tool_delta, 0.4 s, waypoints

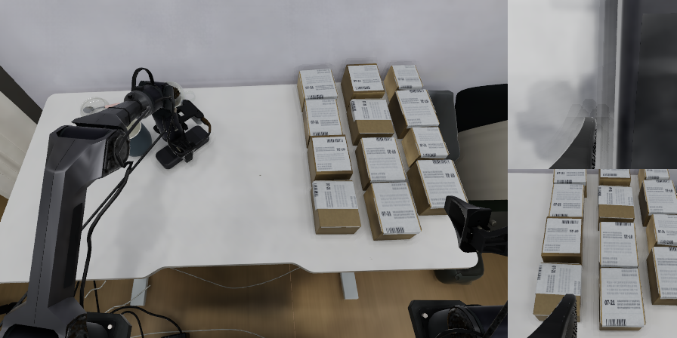R 295 376 152, -4 63 77, 100 -1 6, 99. L -234 750 481, 0 100 -1, 67 -1 -74, 86. Camera 770, -2 88 48, 100 3 0

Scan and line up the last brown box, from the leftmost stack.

R500500500500500500501 L491507431501502495501
